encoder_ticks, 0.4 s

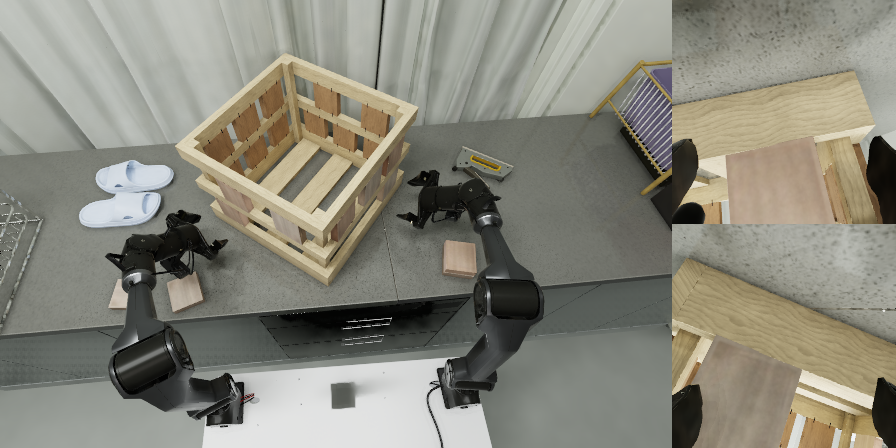R joints -9 98 -78 49 54 79, 434 -211 98, 49 52 -69, -86 40 -32, 90. L joints 22 88 -63 -47 51 -89, 387 313 91, 60 -34 -72, 67 71 23, 90. Camera -88 1 882, 51 -2 -86, -7 -100 -2
1948,3165,1156,2606,2666,2950,90,2299,3053,1326,1514,2629,1038,90

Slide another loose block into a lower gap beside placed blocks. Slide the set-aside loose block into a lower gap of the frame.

1932,2981,1319,2389,2594,2664,90,2334,2994,1297,1883,2651,1032,90
